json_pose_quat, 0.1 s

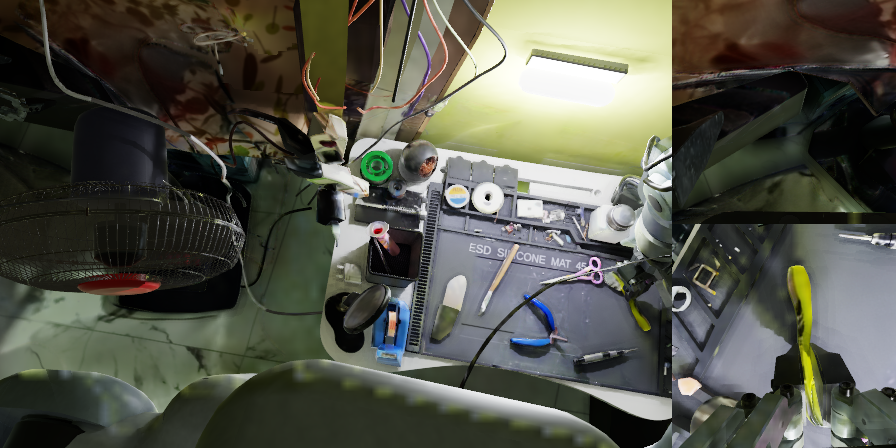R 320 -404 13, -32 -21 -93, -56 83 0, 8. L 424 564 161, 50 -30 -82, -51 -86 0, 101. Camera 107 36 974, 23 5 -97, 21 -98 0
{"right": {"position": [0.320, -0.404, 0.013], "rotation": [0.185, 0.289, -0.937, 0.055], "gripper": 0.008}, "left": {"position": [0.424, 0.564, 0.161], "rotation": [0.081, 0.920, -0.250, 0.292], "gripper": 0.101}}

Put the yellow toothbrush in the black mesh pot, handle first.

{"right": {"position": [0.321, -0.404, 0.013], "rotation": [0.185, 0.289, -0.938, 0.056], "gripper": 0.000}}
